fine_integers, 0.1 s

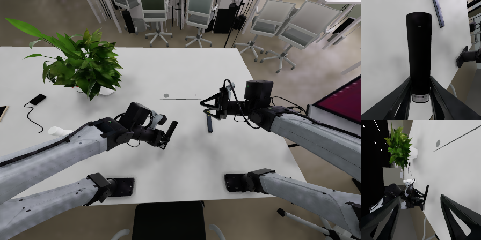R 304 -117 188, 28 89 -35, 6 -38 -92, 79. L 196 69 87, 2 -63 -78, -45 -70 55, 35. Camera 61 8 564, 44 -3 -90, -3 -100 2
30408,-11664,18830,-19351,1284,-3238,7889,19557,6854,8705,24107,-5596,2292,3461

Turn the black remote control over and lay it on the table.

30317,-9538,18081,-18108,1545,-2420,7804,20463,4476,12720,21596,-3840,2224,0
